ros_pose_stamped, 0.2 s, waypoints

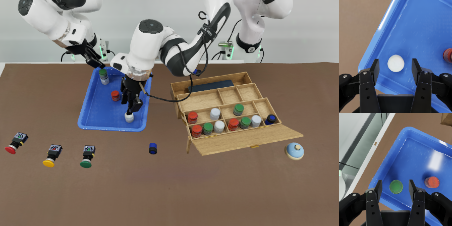R 255 -279 121, -20 45 -87, 91 41 0, 52. L 460 -160 86, 14 -31 -94, -91 -41 0, 53. Camera 1050 -25 873, -58 2 -81, 2 100 1
right_pose: {position: {x: 0.2549, y: -0.2791, z: 0.1212}, orientation: {x: -0.525, y: -0.811, z: -0.141, w: 0.215}}
right_gripper: {position: 0.0524}
left_pose: {position: {x: 0.4602, y: -0.1603, z: 0.0855}, orientation: {x: 0.826, y: -0.537, z: 0.145, w: 0.092}}
left_gripper: {position: 0.0528}

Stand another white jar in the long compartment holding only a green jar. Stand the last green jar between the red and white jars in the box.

right_pose: {position: {x: 0.2563, y: -0.2784, z: 0.1195}, orientation: {x: -0.526, y: -0.810, z: -0.139, w: 0.218}}
right_gripper: {position: 0.0527}
left_pose: {position: {x: 0.4587, y: -0.1585, z: 0.0839}, orientation: {x: 0.826, y: -0.537, z: 0.144, w: 0.093}}
left_gripper: {position: 0.0527}
